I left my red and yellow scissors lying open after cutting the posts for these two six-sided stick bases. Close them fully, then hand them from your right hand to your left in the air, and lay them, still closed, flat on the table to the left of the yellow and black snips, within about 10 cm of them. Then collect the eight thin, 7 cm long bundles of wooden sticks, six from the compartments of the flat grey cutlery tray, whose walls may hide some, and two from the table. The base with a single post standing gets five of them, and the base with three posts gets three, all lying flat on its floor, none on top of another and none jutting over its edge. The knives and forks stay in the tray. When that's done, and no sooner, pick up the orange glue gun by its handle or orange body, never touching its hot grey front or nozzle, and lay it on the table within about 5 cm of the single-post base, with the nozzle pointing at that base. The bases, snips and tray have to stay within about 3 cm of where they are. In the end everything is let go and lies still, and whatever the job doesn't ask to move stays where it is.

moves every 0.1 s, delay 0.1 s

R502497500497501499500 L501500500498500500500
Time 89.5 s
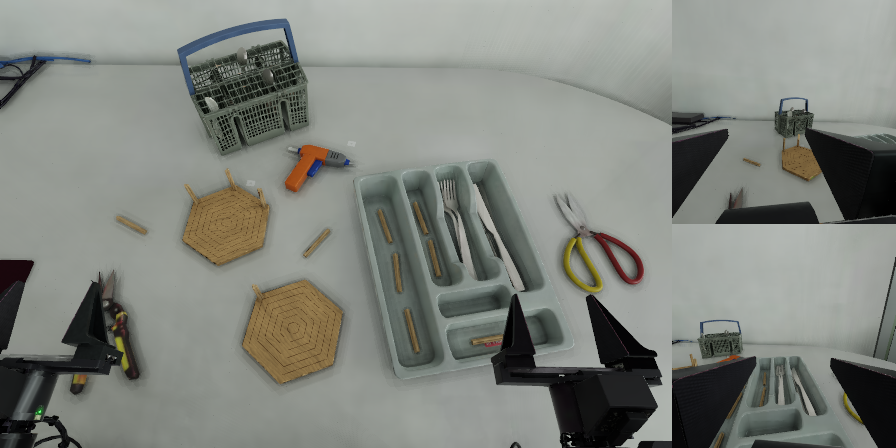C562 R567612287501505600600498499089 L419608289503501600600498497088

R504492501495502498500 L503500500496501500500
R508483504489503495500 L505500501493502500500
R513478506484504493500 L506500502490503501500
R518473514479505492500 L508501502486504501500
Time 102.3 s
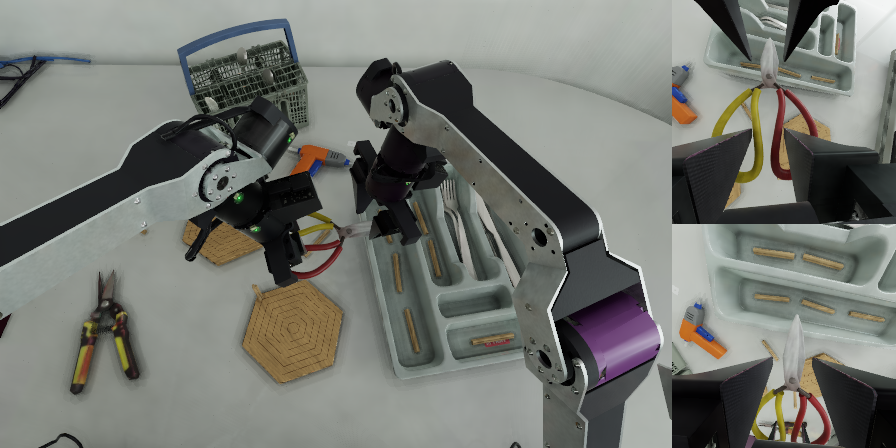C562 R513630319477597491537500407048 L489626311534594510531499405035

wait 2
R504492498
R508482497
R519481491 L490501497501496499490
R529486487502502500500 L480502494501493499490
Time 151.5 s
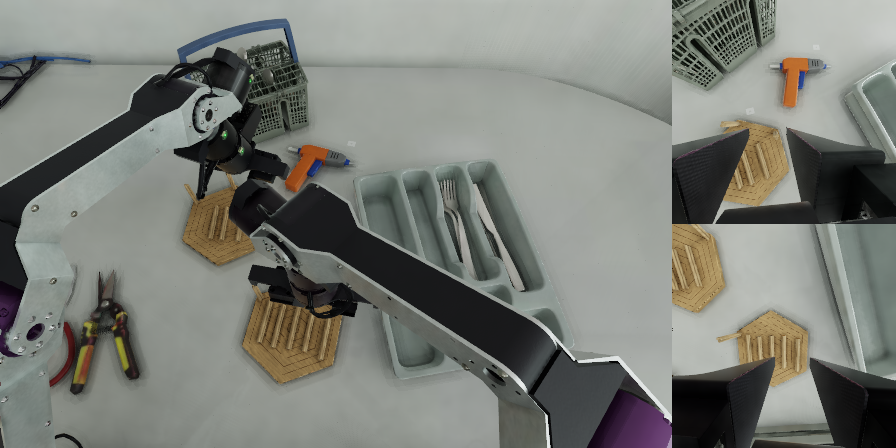C562 R501636289500600500598500482047 L471637351515592535592500461045

R532493499500501500506 L528509511507508498500
R516497500 L513506505503504499500
R506499500 L505502503
L502501501
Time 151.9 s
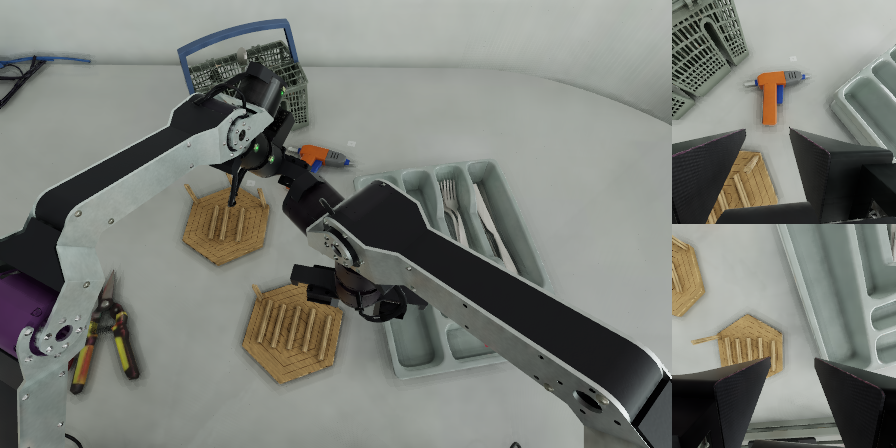C562 R509635288500600499598500481053 L478640353519590539589501454049

hold
hold
L502506505
L503514509500502499500
L506530514
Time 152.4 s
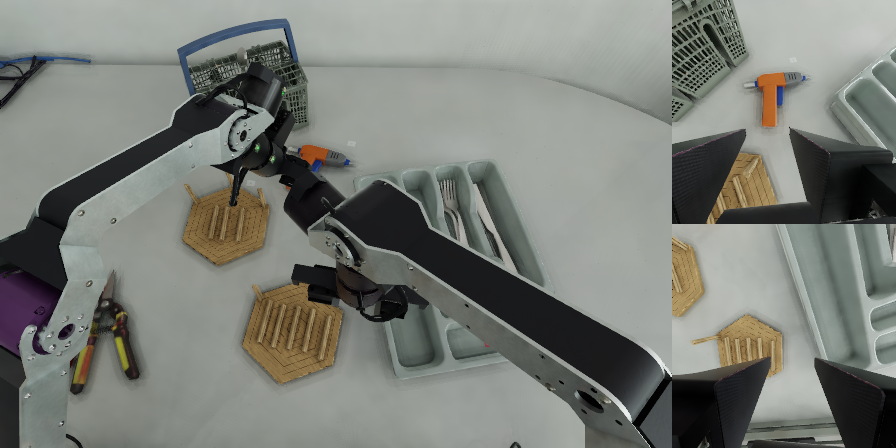C562 R509635288500600500598500481053 L479641354520590539588501453049

L506542518499502500500
L505543514
L503538508
L502525505
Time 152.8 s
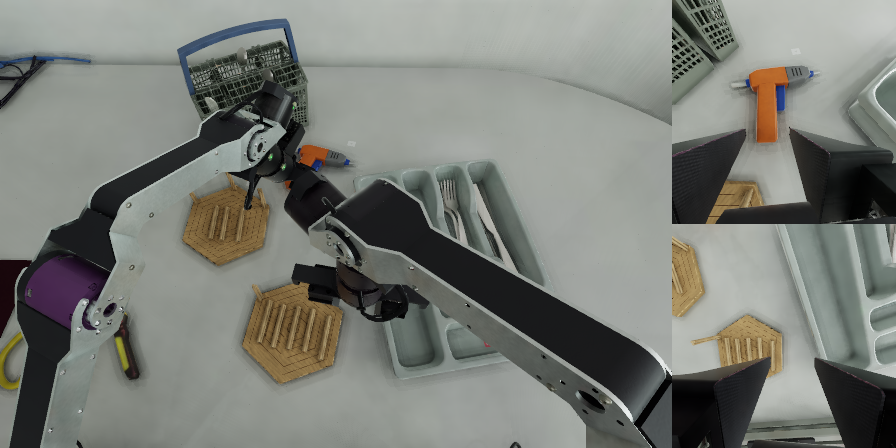C562 R509635288500600500598500481053 L481655359520590538588501452049

L502516504
L501507503501500499460
L500502501501500500460
L500500500500500500465
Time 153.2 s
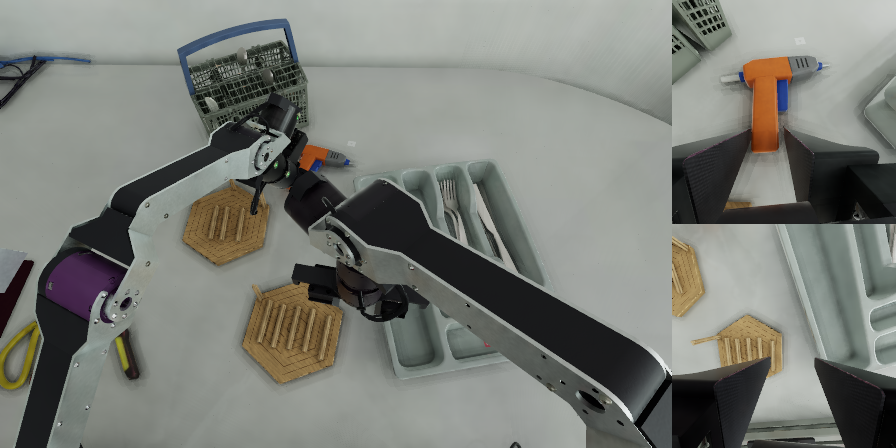C562 R509635288500600500598500481053 L482659361521590539588501452027

L500501499500500500473
L499501500500500500473
L499501500500500500473
hold
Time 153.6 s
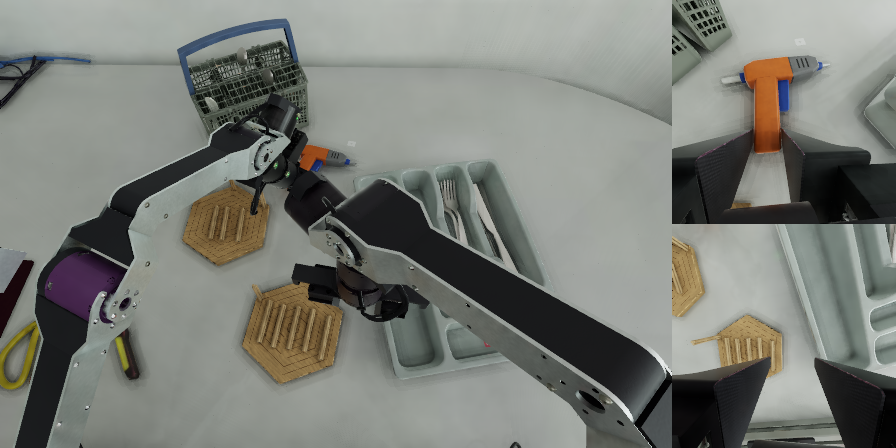C562 R509635289500600500598500481053 L482659361521590539588501452027

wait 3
L499490499
L499480498
L498459494
L497441493
L497441494504500498490
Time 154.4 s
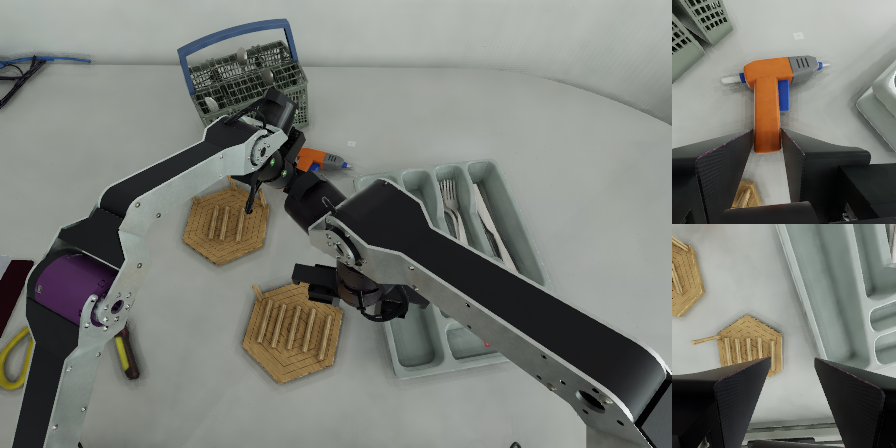C562 R509635289500600500598500481053 L480651356519592535588500452027

L497453494504500498490
L498475495
L499490497
L500496500
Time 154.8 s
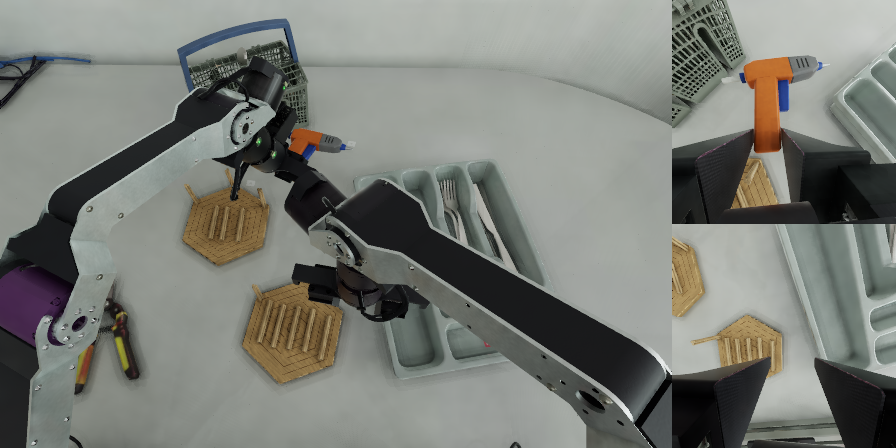C562 R509635289500600500598500481053 L479640355520591537588501452027

L500496501
L501494502
L501494502
L501494502
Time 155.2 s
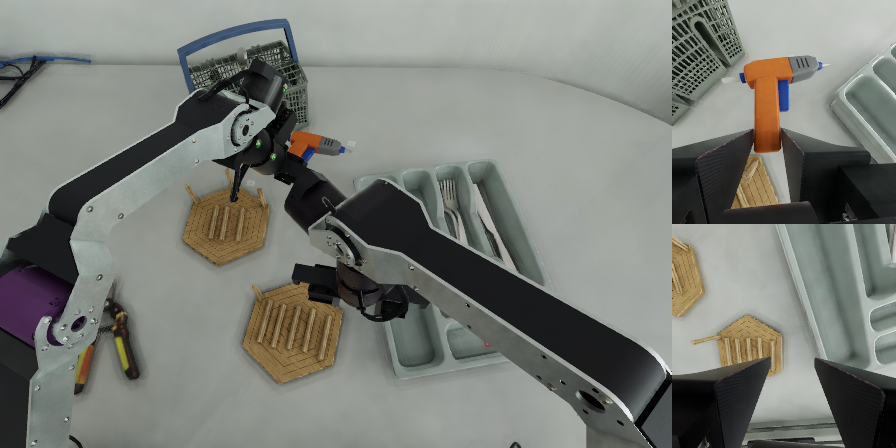C562 R509635289500600500598500481053 L479640354520591537588501452027

L501496502
L500498501
hold
hold
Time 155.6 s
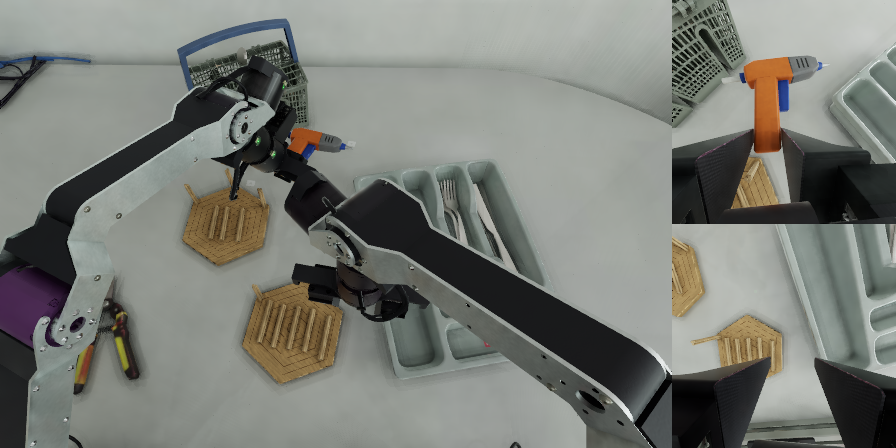C562 R509635289500600500598500481053 L479639355520590538588500452027

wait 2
L496493495
L492486490
L480477475501502500490
L470472462
L460479450501502499490
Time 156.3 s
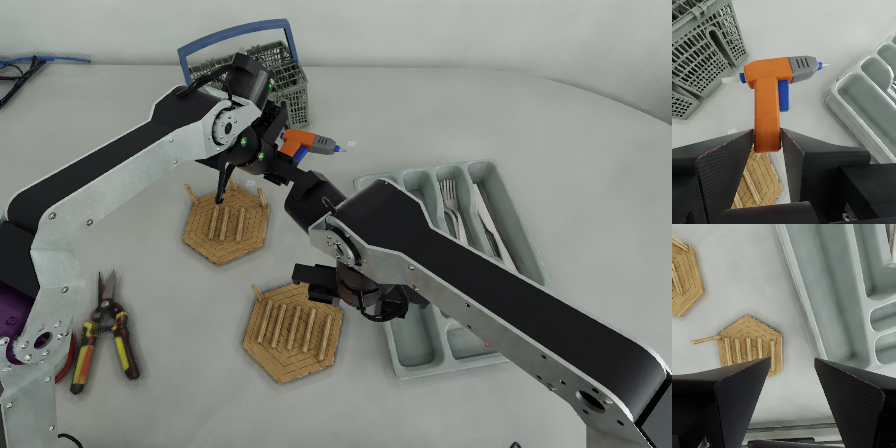C562 R509635289500600500598500481053 L472634346521591537586501450027

L457489445501503499490
L455496442
L454500440500502500490
L455499441501503500490
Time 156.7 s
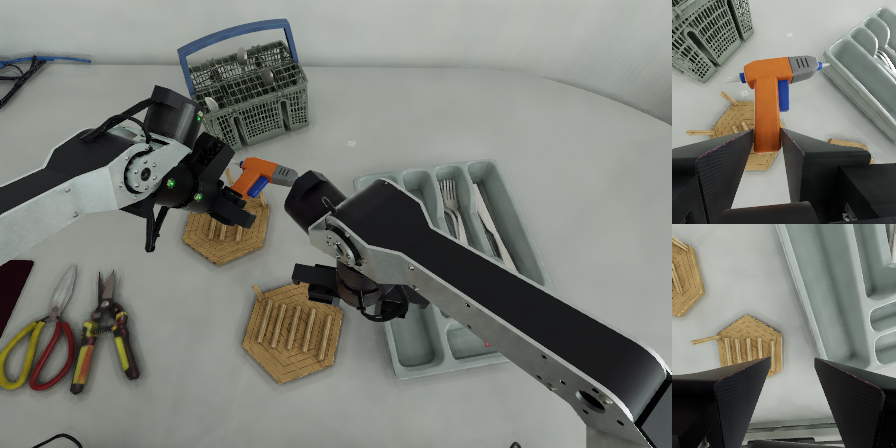C562 R509635289500600500598500481053 L456632326523591535584500445027

L455498442501502500490
L456499443501502499490
L456500442
L462508450501500500490
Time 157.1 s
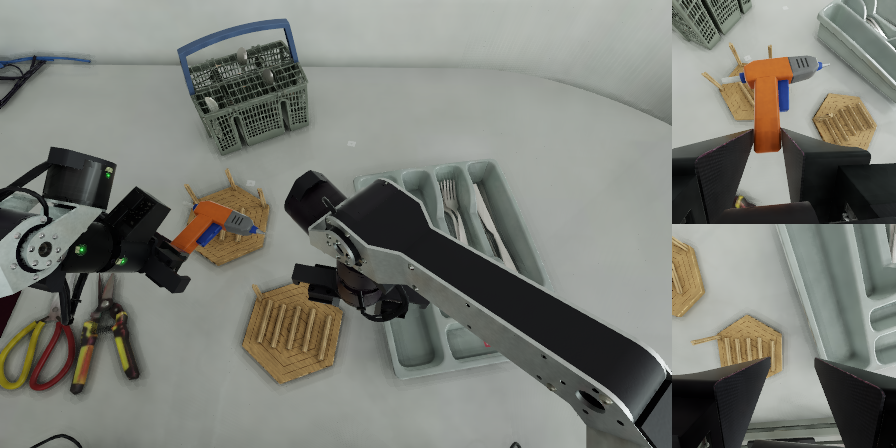C562 R509635289500600500598500481053 L438632304525590535581500441027

L469515459501501500490
L482531475
L490543488
L497547494
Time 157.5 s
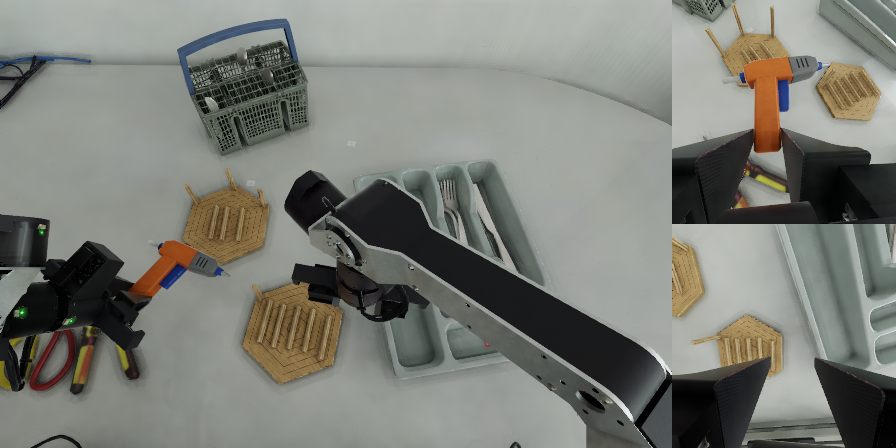C562 R509635289500600500598500481053 L429641295525589538581503441027

L500546494497500500490
L501538496
L501531496
L500523496
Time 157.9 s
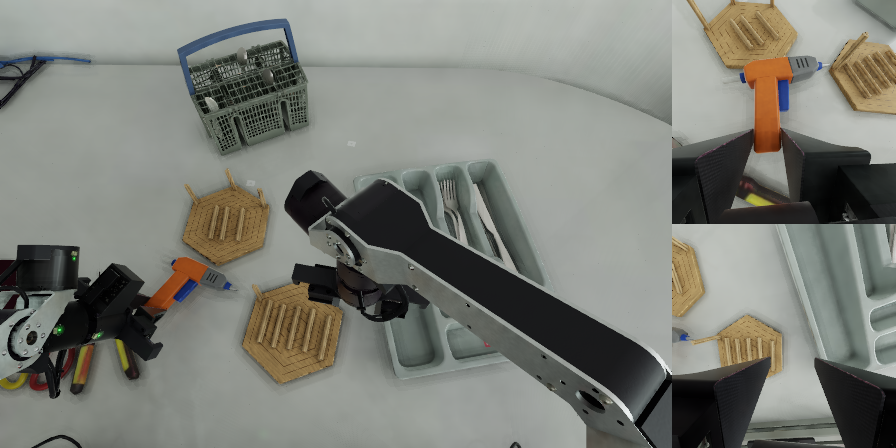C562 R509635289500600500598500481053 L429655294525590537581502441027

L500517497
L500511498498500500517
L500506498499500500517
L500503498499500500514
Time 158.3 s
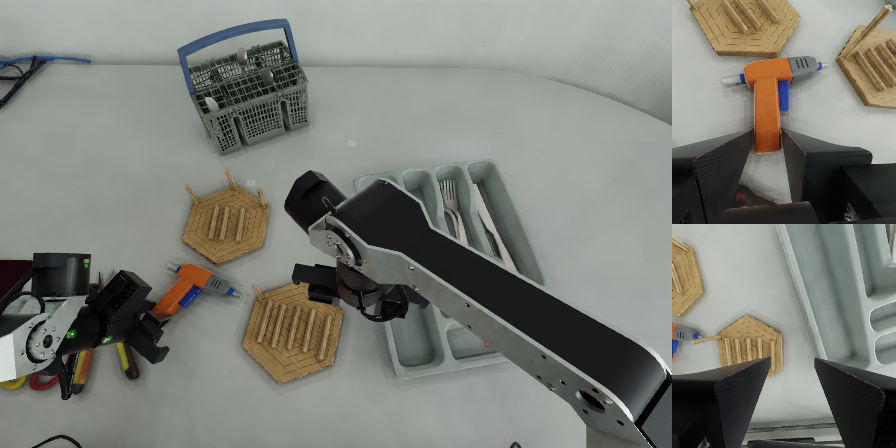C562 R509635289500600500598500481053 L429658294525590536581501441042

L501503498
L501503498
L501503497
L500502497
L500502498
hold
L500490501
L500479502
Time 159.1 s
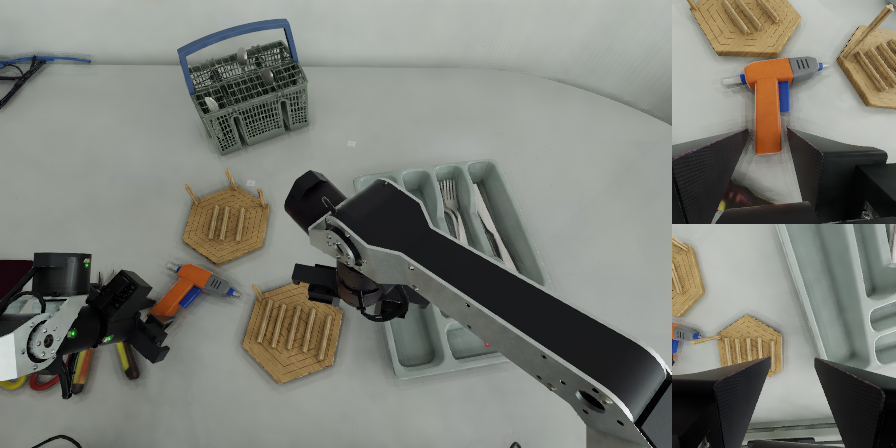C562 R509635289500600500598500481053 L429659293525591534581500441043

L500456504
L500438504503500500500
L499442505505500500500
L499455506505500500500
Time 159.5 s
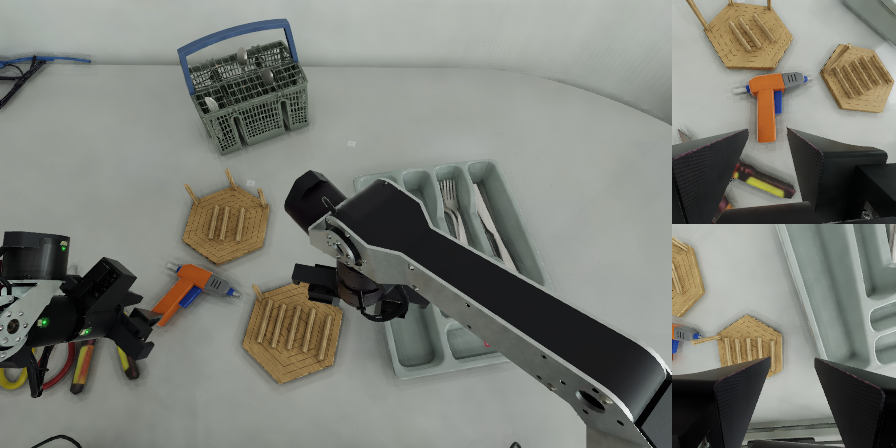C562 R509635289500600500598500481053 L429641293525591534581500441043

L500477503
L500491501
L500497500
hold
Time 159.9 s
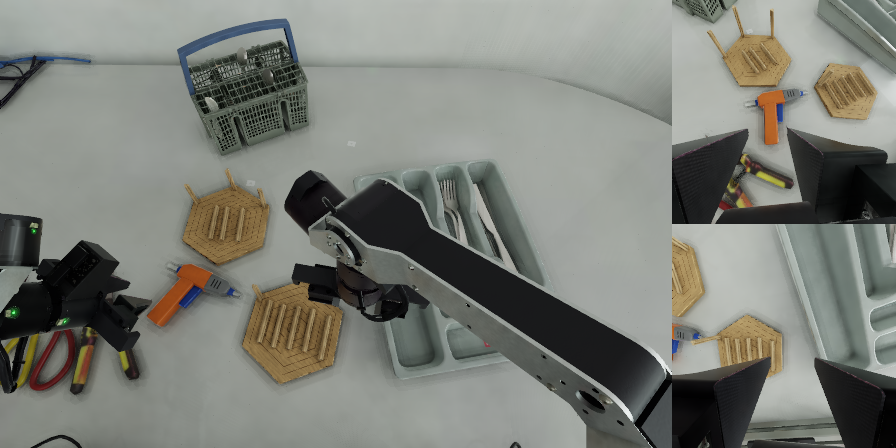C562 R509635289500600500598500481053 L430636294525590536580501441043

hold
hold
hold
hold
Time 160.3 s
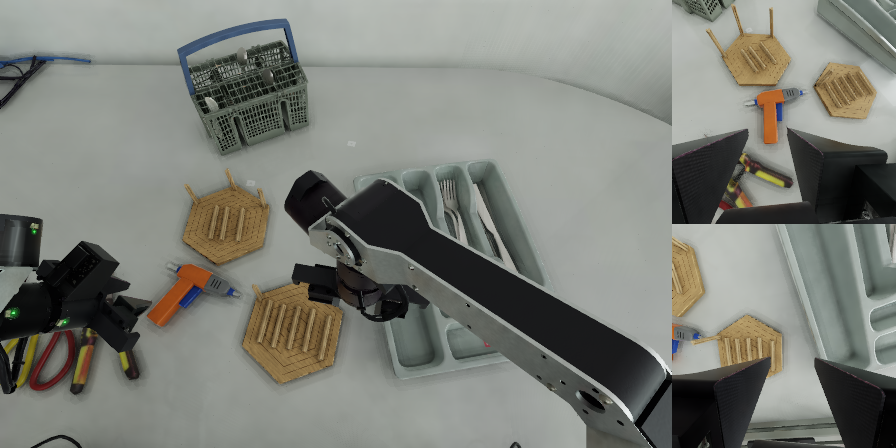C562 R509635289500600500598500481053 L430636294525590535580501441043

hold
hold
hold
hold
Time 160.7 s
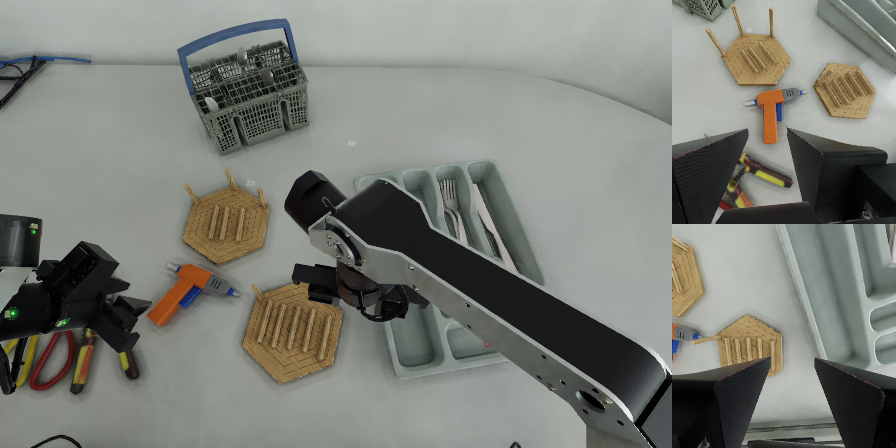C562 R509635289500600500598500481053 L430636294525590535580501441043

hold
hold
hold
hold
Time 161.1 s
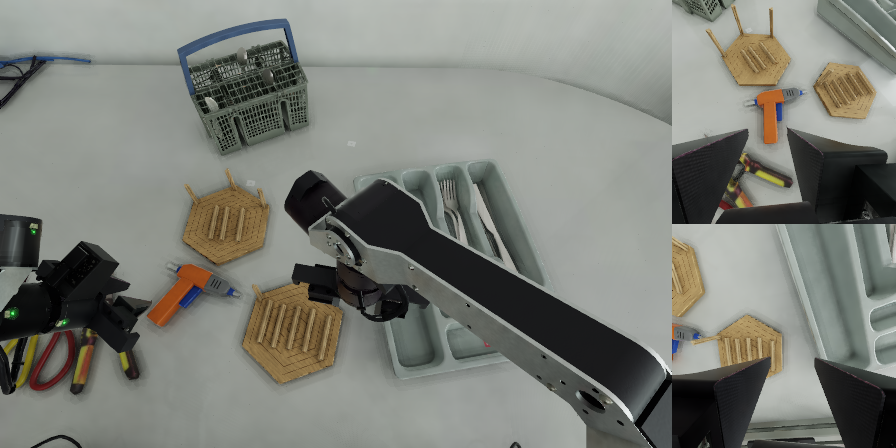C562 R509635289500600500598500481053 L430636294525590535580501441043

done
